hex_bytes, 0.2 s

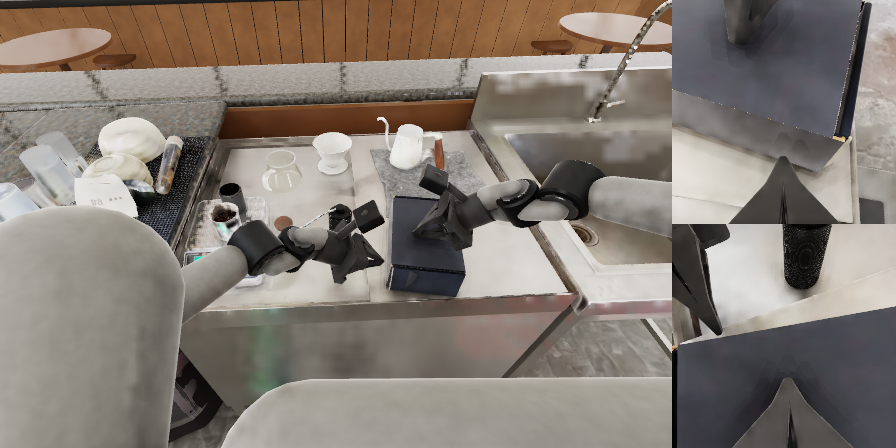R 152 465 429, -68 70 20, 31 2 95, 0. L 71 500 388, 81 56 15, 19 -1 -98, 0. Base. Camera 550, -1 72 70, 100 2 0

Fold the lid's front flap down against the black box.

87A7F36817F67EE7FFBA78B081A66C7FB80D7E8B80800800800
